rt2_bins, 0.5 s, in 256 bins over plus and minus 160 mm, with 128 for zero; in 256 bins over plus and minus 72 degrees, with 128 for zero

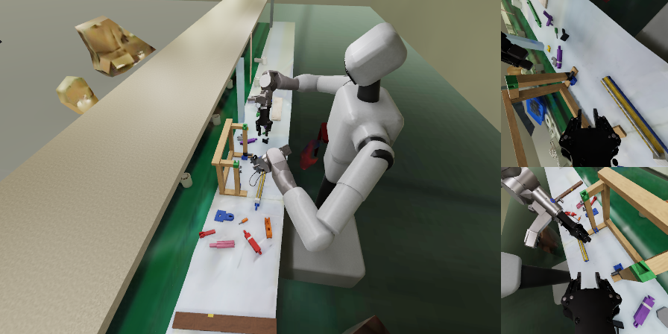R 379 -147 195, -2 69 -72, 89 -32 -33, 34. L 403 5 111, 34 -57 -74, -55 52 -66, 28. Camera 303 798 906, 10 -70 -71, -99 -15 0

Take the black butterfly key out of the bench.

0 128 128 128 128 128 128 129 139 49 105 145 90 103 152
